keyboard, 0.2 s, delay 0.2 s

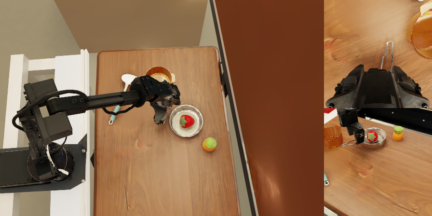R 6 767 235, -2 100 0, 40 1 92, 49. Camera 829, 0 95 30, 100 0 0

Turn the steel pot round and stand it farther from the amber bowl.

> d3 f1 w5 e2
